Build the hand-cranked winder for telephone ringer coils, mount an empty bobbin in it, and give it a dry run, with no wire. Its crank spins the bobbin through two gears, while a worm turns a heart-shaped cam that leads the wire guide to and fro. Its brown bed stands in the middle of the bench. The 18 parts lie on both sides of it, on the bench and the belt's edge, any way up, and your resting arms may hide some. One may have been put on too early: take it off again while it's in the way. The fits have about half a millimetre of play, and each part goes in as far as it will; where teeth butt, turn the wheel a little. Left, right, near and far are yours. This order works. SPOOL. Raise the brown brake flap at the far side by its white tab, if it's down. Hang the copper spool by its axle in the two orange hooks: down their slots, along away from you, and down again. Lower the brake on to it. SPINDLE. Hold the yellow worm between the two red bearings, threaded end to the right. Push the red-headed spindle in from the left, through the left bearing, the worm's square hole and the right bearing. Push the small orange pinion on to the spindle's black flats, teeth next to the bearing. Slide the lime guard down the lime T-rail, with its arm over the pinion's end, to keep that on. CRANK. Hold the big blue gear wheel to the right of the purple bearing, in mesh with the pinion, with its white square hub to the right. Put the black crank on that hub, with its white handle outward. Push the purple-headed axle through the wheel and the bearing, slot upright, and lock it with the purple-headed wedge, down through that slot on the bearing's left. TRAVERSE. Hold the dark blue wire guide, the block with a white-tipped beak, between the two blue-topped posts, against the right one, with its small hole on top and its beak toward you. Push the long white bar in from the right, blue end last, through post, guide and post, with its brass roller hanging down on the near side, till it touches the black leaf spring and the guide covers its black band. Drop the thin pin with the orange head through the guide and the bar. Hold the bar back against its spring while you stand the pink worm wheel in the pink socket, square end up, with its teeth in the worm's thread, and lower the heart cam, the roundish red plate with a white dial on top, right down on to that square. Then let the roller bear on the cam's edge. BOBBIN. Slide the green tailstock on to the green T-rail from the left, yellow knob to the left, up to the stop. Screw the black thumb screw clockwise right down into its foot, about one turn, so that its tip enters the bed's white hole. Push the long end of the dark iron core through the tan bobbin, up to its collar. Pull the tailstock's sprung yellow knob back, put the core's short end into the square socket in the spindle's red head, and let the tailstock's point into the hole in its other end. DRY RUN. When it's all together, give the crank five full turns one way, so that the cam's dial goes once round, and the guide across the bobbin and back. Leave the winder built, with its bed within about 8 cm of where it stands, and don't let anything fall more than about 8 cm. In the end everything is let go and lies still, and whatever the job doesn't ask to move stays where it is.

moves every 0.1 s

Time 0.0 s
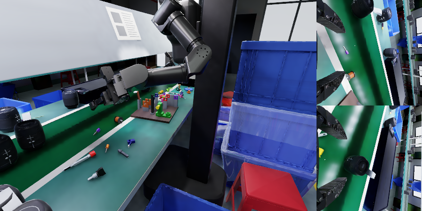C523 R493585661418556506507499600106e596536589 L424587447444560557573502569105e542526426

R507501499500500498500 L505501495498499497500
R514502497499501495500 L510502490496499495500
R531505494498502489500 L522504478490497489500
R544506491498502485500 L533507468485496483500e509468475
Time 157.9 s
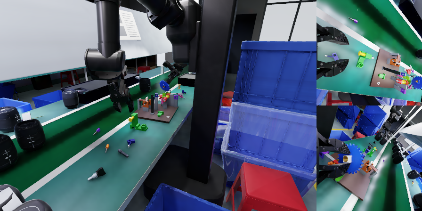C523 R512590568455546424455562564027e608529578 L456590443500582557600500500044e465459410

R496498496e500499502
Re501498506
R501500502
hold
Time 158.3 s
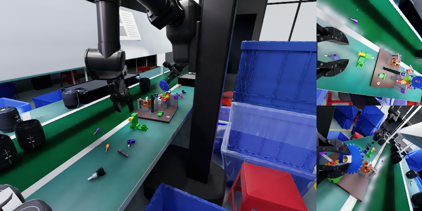C523 R511590567454545424456563564027e608529578 L456590443500582557600500500044e465458410

hold
L502499507501503500495
L504498513501506501495
L509495530501514504500
L514492543501521507500
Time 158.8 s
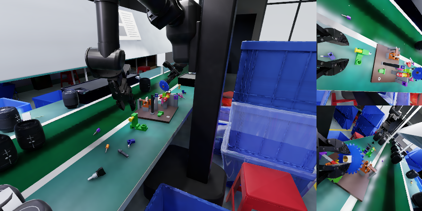C523 R511590567454545424456563564027e608528579 L459589450506582557599503485040e464457411

L517488558503526508500
L519487565503529508500
L520486568503531509500
L521485568503531509500e501503498
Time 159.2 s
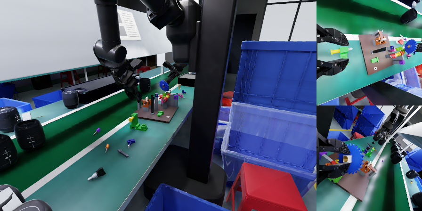C523 R511590567454545424456563564027e608528579 L468585474520583552582514445040e462455414

L522485568503531508500e503515493
L520485570504530509500
L519485570504531509500
L521487556504525506500
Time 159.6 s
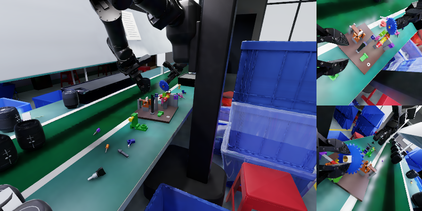C523 R511590567454545424456563564027e608528579 L477581500533585542548523415040e463468411

L510489544504516505500
L513490548503520507500e561638502
L523489562502530509500e563670525
L531486578503537510500e563694549
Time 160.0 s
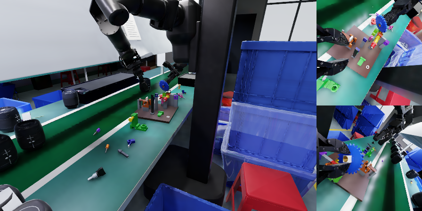C523 R511590567454545424456563564027e608528579 L479579511535588534525526407040e458480416

L536482596505543511500e557704576
L540477612507546511500e554704601
L542472624509547510500e551691621
L542469626510544508500e550664632
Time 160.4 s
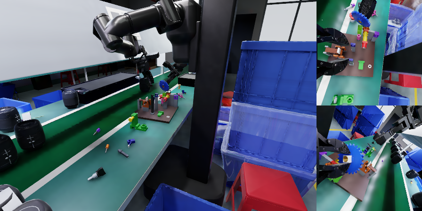C523 R511590567454545424456563564027e608528579 L488577531535593513474523406040e448502440

L537468624511539507500e545621637
L527472605509528504500e533568619
L521480575506520503500e511514591
L510491536502512503500
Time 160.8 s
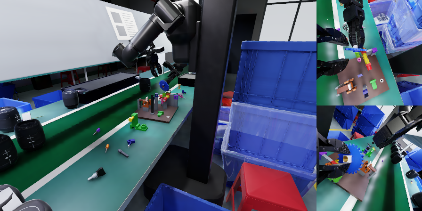C523 R511590567454545424456563564027e608528579 L498569564533594509440529425040e455525478

L501498515500507503500
L501500506500503501500e491488510
Le492490503
L498501499
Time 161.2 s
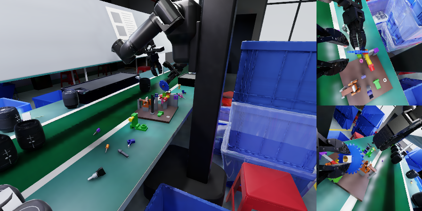C523 R511590567454545424456563564027e608528579 L498569567532594508436528428040e453522483

hold
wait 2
L503504499
L506508498499500499500
L513518497498500498500e494493501
